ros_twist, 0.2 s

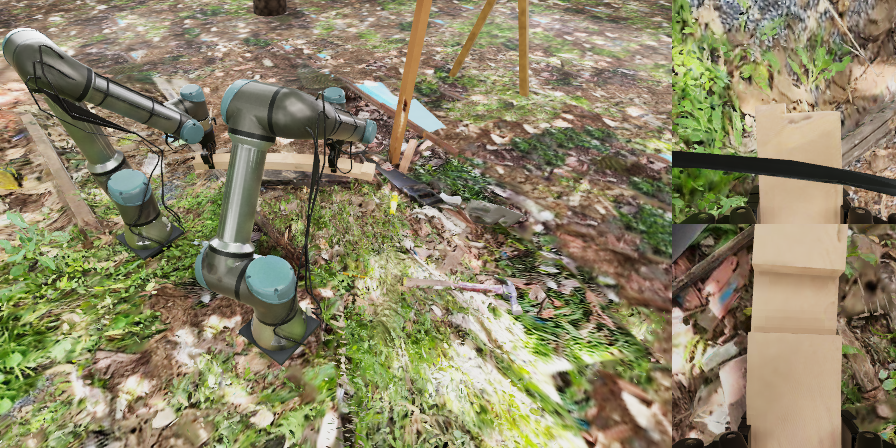R 643 -6 128, 10 6 -99, -90 -41 -11, 59. L 370 396 127, 10 6 -99, 78 62 12, 51. Camera -418 -825 1040, 59 45 -67, 61 -79 0

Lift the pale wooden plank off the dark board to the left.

right_twist: {linear: {x: 0.000, y: -0.001, z: 0.008}, angular: {x: 0.00, y: 0.00, z: 0.00}}
right_gripper: {position: 0.019}
left_twist: {linear: {x: -0.002, y: 0.002, z: 0.010}, angular: {x: 0.00, y: 0.00, z: 0.00}}
left_gripper: {position: 0.011}
